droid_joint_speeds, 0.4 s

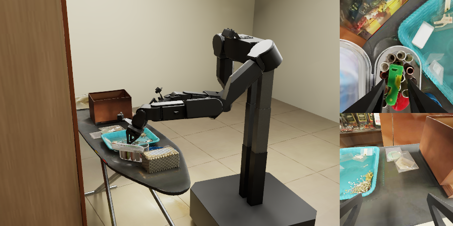R joints 3 5 -2 -104 -6 -1 32, 449 -239 107, 93 -2 -36, -3 -100 -2, 99. L joints 54 -4 -24 37 20 -23 -63, 653 101 90, 34 -23 -91, -56 -83 0, 34. Camera 1033 1686 823, -32 -88 -34, -94 34 0

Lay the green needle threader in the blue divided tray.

[0.00, 0.00, 0.00, 0.00, 0.00, 0.00, 0.00, 0.01, 0.16, -0.02, -0.11, -0.35, -0.01, -0.45, 0.24, 0.65]
